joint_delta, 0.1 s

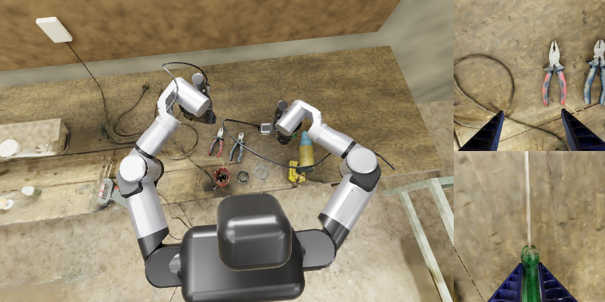R joints -91 -64 80 -86 -87 75 -126, 480 -265 77, 17 -3 -99, 97 -15 17, 18. L joints -102 42 -59 -60 85 95 65, 517 94 213, 23 -8 -97, -34 -94 0, 62. Camera 75 24 1083, 33 -2 -95, -9 -100 -1

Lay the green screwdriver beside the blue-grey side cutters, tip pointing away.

R495513501499500513573482 L500500500500500500500501
